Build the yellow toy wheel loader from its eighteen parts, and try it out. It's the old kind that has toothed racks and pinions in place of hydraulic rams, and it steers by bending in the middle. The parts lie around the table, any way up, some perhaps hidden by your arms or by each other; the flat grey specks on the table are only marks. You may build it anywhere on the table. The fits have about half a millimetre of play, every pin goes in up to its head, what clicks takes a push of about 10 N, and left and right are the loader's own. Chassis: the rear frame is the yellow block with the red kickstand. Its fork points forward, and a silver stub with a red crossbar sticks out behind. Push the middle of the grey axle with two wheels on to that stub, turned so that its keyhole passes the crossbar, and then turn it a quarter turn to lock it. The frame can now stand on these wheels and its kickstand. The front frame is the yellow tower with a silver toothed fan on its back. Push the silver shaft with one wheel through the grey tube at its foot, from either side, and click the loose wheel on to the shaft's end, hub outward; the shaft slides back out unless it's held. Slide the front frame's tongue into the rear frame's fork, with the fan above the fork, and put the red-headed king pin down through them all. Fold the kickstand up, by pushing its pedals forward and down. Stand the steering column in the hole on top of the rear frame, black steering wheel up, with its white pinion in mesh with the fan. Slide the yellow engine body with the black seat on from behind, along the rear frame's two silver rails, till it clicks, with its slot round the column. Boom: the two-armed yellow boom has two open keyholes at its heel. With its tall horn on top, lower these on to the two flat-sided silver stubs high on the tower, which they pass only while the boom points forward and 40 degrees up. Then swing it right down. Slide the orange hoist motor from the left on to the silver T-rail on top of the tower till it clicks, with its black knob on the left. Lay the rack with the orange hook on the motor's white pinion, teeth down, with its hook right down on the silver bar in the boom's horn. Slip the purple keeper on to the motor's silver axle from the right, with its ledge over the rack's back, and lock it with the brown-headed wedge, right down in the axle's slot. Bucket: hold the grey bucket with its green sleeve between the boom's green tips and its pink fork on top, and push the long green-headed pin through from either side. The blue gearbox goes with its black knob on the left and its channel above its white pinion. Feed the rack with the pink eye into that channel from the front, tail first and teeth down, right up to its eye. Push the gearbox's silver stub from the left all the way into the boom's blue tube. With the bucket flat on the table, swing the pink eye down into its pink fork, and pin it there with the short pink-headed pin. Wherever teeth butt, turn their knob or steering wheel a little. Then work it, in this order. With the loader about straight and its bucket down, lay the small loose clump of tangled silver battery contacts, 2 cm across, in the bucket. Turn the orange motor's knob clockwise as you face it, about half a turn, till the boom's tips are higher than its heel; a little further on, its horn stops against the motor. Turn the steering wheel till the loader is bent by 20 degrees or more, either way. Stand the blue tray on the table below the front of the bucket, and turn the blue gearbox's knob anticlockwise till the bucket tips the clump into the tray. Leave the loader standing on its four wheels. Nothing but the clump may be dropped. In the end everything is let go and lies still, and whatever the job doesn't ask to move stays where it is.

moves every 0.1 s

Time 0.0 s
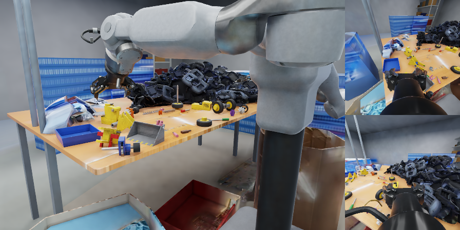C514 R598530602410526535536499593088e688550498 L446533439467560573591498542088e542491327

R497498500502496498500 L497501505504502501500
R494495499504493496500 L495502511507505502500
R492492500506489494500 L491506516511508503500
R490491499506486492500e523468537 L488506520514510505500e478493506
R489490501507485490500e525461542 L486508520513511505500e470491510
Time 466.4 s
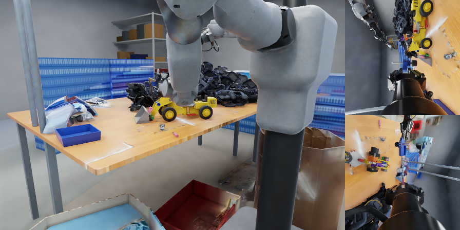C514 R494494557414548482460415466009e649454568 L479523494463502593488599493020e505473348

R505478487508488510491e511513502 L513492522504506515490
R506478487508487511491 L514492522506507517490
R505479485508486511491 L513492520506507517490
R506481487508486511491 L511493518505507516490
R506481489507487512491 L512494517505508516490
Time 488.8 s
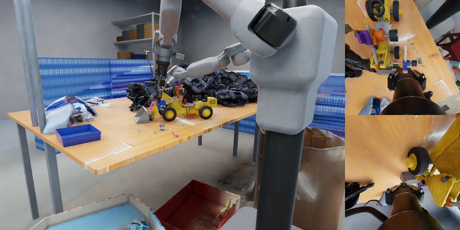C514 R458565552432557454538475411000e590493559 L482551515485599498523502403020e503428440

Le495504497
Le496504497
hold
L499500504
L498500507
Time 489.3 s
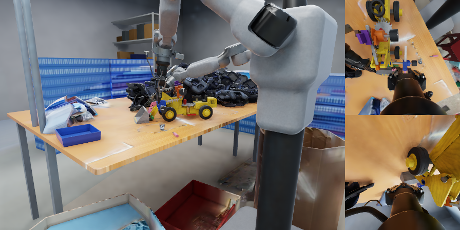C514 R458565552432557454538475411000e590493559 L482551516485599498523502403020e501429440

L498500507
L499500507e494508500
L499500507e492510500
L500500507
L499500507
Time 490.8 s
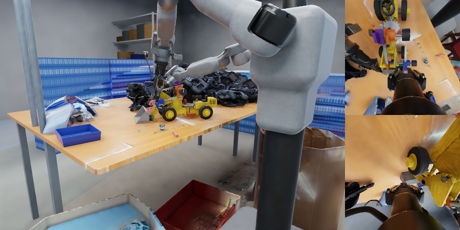C514 R458565552432557454538475411000e590493559 L479551525485599498523501403020e498437444

L500500507
L499499506
L499500507
L499500507
L499500507
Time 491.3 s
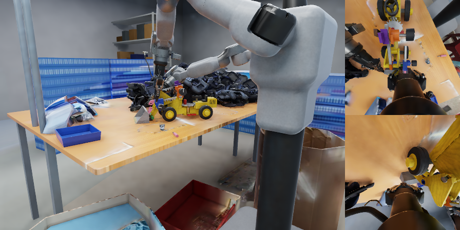C514 R458565552432557454538475411000e590493559 L479551528485599498523502403020e497439446

L499500508e497508503
L500499507e496508502
L500500507
L499500507
L498499507
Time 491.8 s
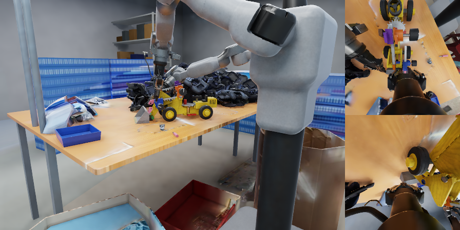C514 R458565552432557454538475411000e590493559 L478551531485599498523501403020e496442447

L499499504
L500499502
hold
hold
hold
L500501501502500495490
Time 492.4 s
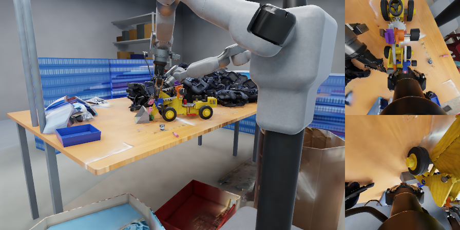C514 R458565552432557454538475411000e590493559 L478551531487599498523501403020e496443448

L499502501503500490490
L497502500503499489490
L496502500503499489490
L496502500503499489490
L496502500503499488490
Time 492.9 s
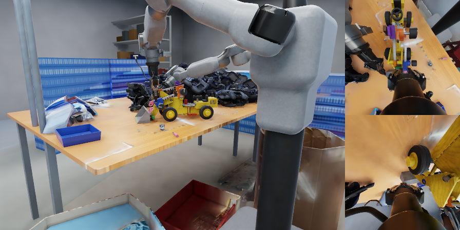C514 R458565552432557454538475411000e590493559 L478552531506600503523501403020e491449444

L497502500503499489490
L497503500503499489490
L497503500503499489490
L497502500503499488490
L497503500503499488490e497513503
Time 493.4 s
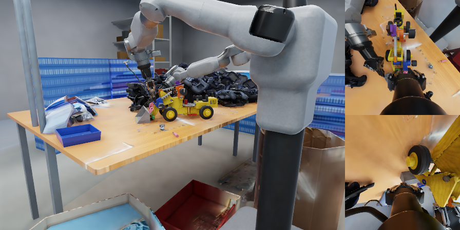C514 R458565552432557454538475411000e590493559 L478553531527596507523501403020e488457443

L497503501503499489490e498512505
L495503500502499490490
L496503500503499489490
L497503501502499493490
L498502501
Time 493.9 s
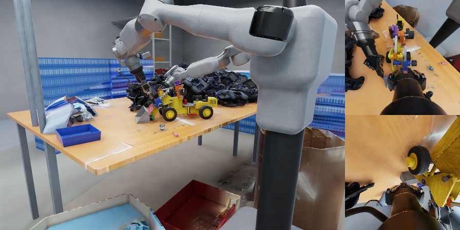C514 R458565552432557454538475411000e590493559 L477554531542590510524500403020e486464445

hold
hold
L501500501500500500517
L501500501500500500517
L500500501500500500515
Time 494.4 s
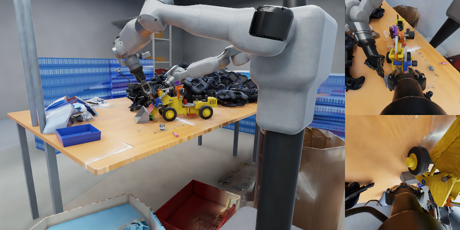C514 R458565552432557454538475411000e590493559 L477554531542590511524501403033e487464445

L500500499500500500505
hold
L501501498
hold
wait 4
Le506488507
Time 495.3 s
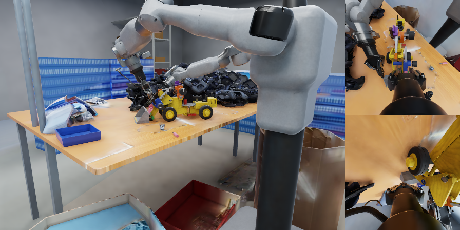C514 R458565552432557454538475411000e590493559 L477554532542590512524501403035e487463446

Le513477515
L497501498e517474520
L496502496e519476522
L495502496e521479524
L494502495e520484522
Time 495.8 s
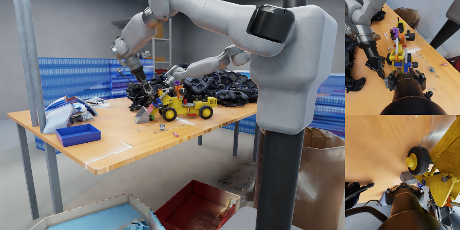C514 R458565552432557454538475411000e590493559 L478554532543589512524502403035e495453454

L495503496
L496502497
hold
hold
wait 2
L498496500
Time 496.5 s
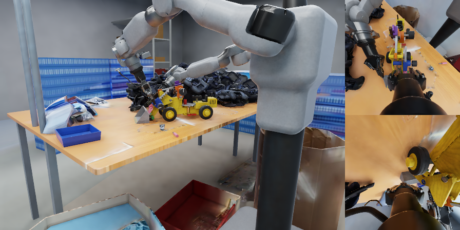C514 R458565552432557454538475411000e590493559 L477554531542590511524500403035e497451456

L496492500
L491482499
L488474498e492498486
L491478494504492499500e488486469
L499485493508484497500
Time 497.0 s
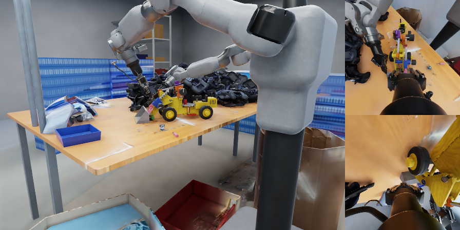C514 R458565552432557454538475411000e590493559 L473546530541590518532504405035e495447449

L508496478506483496500
L512501471505484495500
L516506466505483495495
L518508465506483495495
L521510464505484495500
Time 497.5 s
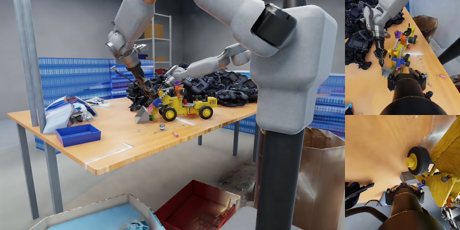C514 R458565552432557454538475411000e590493559 L477547517537583541560512421032e493434424

L521511464505484495500
L516507475503491497500
L516508475503491497500
L515508474505487497500
L515510473503489496500
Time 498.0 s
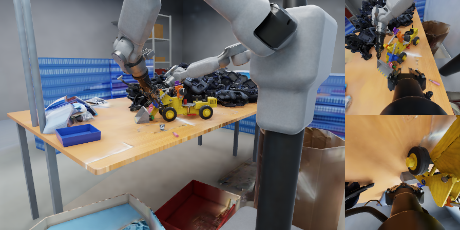C514 R458565552432557454538475411000e590493559 L483551504531577555577514437031e494431404

L517509474503490496500
L517509473504487497500
L516510474503489497500
L517508475504490496500e506508462
L516509473505487496500
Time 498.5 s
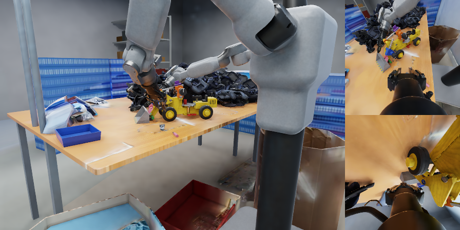C514 R458565552432557454538475411000e590493559 L488555492521572567589515456031e497433386

L516510476503489496500
L518509476504490497500
L516509473505487497500
L516510477503489496500
L516509478504489496500
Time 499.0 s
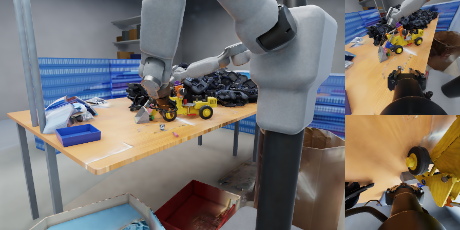C514 R458565552432557454538475411000e590493559 L494559480509566575596513476031e502436371

L516509474506486497500
L516510477503490496500
L516510478503489496500
L513510476506485497500
L516510481503490496500
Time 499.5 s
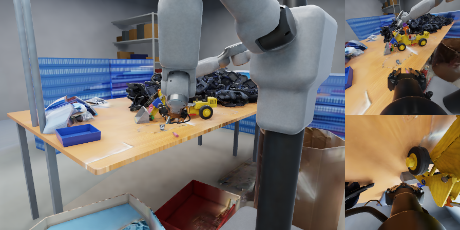C514 R458565552432557454538475411000e590493559 L500564468495559581600510500031e504439365

L513510484503490496500
L509508485505488497500
L513511485503490495500
L510511489503489496500e501525481
L507510492505487497500e501532477
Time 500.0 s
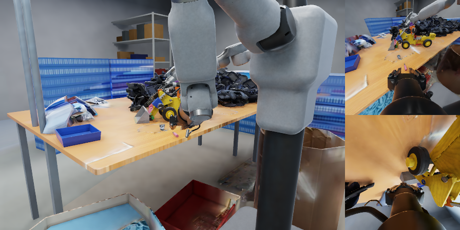C514 R458565552432557454538475411000e590493559 L503568462481553582598505520031e503447360

L508508495504489496500
L504506501502494497500
L502505505501498499500
L500505507501498500500
L498504506501498500500
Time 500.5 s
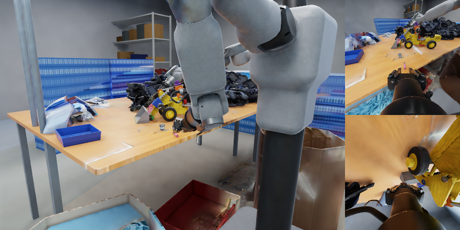C514 R458565552432557454538475411000e590493559 L504570463474551582596501529031e503457354

L498504506501498499500
L498504505
L499502504
L499501501e503505496
hold
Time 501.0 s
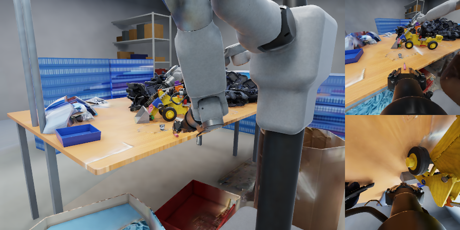C514 R458565552432557454538475411000e590493559 L504572464473551582595500531031e504461352

hold
hold
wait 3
L499503505501498500500
L498506510501496500500
L499503509501497500500
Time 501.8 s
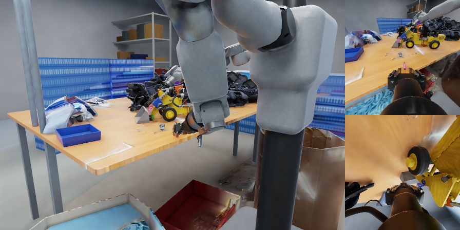C514 R458565552432557454538475411000e590493559 L504574466471551581594500534031e504466350

L498501509
L496502508
L495502508
L497501505
L497501505
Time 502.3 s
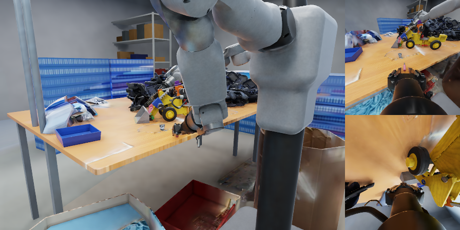C514 R458565552432557454538475411000e590493559 L503575469471551581594500534031e505472348

L497502506
L496502507
L496502507
L497501505500500500469
L498501501500500500469
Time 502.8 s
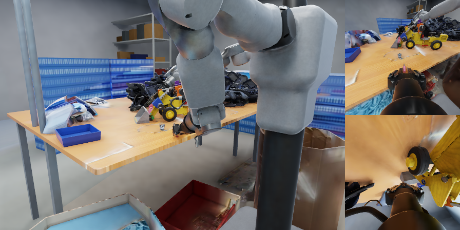C514 R458565552432557454538475411000e590493559 L502576472471550581594500534016e505476347

L498501499500499500480
L499500500500499500490
L500500500500500500490
L500500500500500500490
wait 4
L500496500
